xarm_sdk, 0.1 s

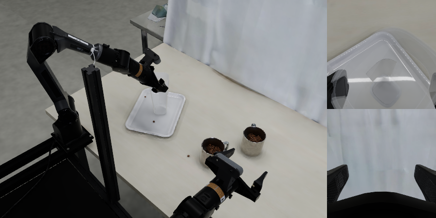R 190 -303 230, 100 -1 -9, 2 100 4, 100. L 331 183 159, 67 -11 -74, -15 -99 1, 80. Camera -374 -539 967, 52 51 -68, 70 -71 0
right.set_servo_cartesian([190.2, -303.3, 230.0, 155.6, 84.2, 154.8])
right.set_gripper_position(850)
left.set_servo_cartesian([331.0, 182.9, 159.2, 179.6, -42.4, -8.4])
left.set_gripper_position(683)

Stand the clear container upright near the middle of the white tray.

left.set_servo_cartesian([331.1, 185.4, 155.2, 180.3, -41.4, -8.7])
left.set_gripper_position(335)
